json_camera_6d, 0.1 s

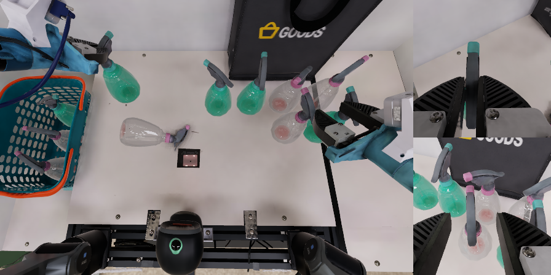R 261 -52 387, -25 -61 76, 95 -30 8, 49. L -245 -195 422, 32 -39 86, 88 46 -11, 12. Camera 583, -1 -28 -96
{"right": {"position": [0.261, -0.052, 0.387], "rotation": [-0.174, -0.739, -0.651, 0.952, -0.295, 0.080], "gripper": 0.049}, "left": {"position": [-0.245, -0.195, 0.422], "rotation": [0.357, -0.794, -0.493, 0.879, 0.464, -0.111], "gripper": 0.012}}

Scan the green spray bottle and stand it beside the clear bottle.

{"right": {"position": [0.236, -0.045, 0.371], "rotation": [-0.241, -0.691, -0.681, 0.916, -0.394, 0.076], "gripper": 0.050}, "left": {"position": [-0.220, -0.174, 0.395], "rotation": [0.433, -0.723, -0.538, 0.820, 0.564, -0.098], "gripper": 0.000}}
